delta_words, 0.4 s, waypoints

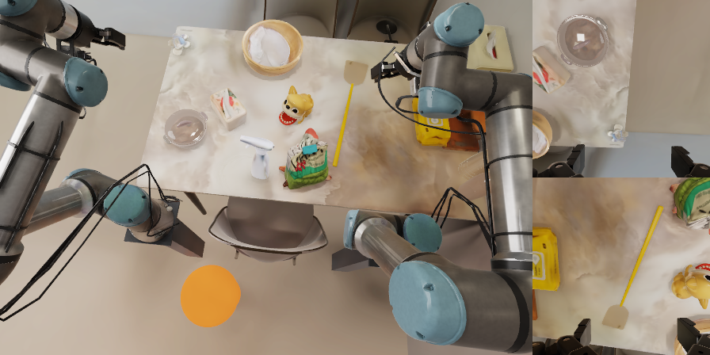R 362 690 560, 2 93 37, -100 5 -6, 88. L -417 635 614, 3 88 48, -100 0 7, 88. Camera 1069, 1 94 35, 100 -1 0

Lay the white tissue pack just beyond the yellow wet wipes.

R left 183 down 64 away 46 tipnear 8 ccw 10 tipright 2
